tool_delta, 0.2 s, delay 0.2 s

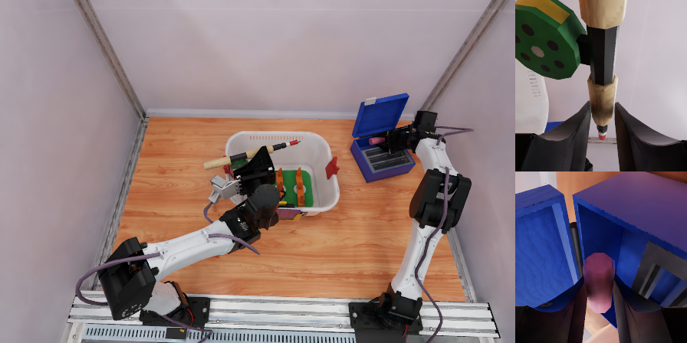R 441 904 669, -17 74 65, 20 67 -71, 24. L 3 658 443, -23 3 97, -2 -100 2, 24. Camera 970, -1 86 51, 100 1 0

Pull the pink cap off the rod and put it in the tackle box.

R500501500499500500515 L500500500500500500476
